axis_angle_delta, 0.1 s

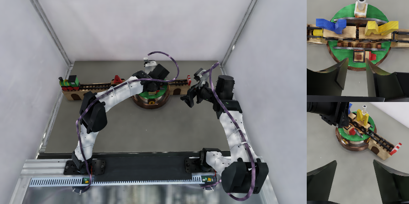R 294 -214 249, 65 67 -34, 72 -69 2, 83. L 402 -31 167, 75 4 -66, 9 -100 3, 37. Camera -184 -23 902, 54 -2 -84, -2 -100 2

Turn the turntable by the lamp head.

right position: 0.0 0.0 0.0; gripper: 8.4
left position: 0.5 -0.5 -2.0; rotation: 0.47 0.65 -0.60 1.9; gripper: 3.7
